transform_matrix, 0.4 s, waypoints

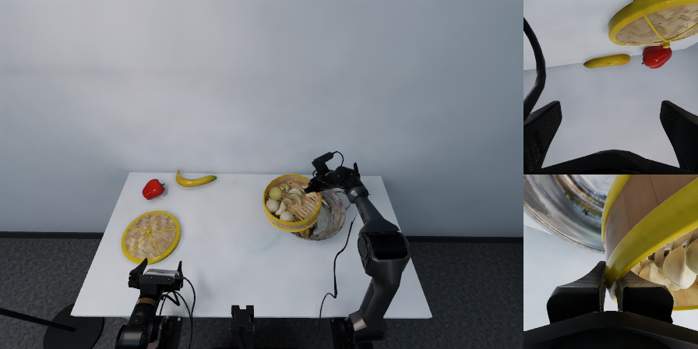R 484 -209 153, 48 27 -83, -52 85 -2, 8. L 172 298 143, 93 2 -37, 3 99 13, 100. Camera -103 4 951, 62 -2 -78, 0 -100 2
right matrix: -0.706 -0.520 0.481 0.484 -0.446 0.854 0.269 -0.209 -0.551 -0.024 -0.834 0.153; gripper: 0.008
left matrix: -0.374 0.029 0.927 0.172 0.129 0.991 0.021 0.298 -0.919 0.127 -0.374 0.143; gripper: 0.100

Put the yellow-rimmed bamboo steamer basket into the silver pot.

right matrix: -0.738 -0.389 0.552 0.474 -0.316 0.921 0.227 -0.299 -0.597 -0.007 -0.803 0.160; gripper: 0.000
left matrix: -0.373 0.029 0.927 0.172 0.129 0.991 0.021 0.298 -0.919 0.127 -0.374 0.143
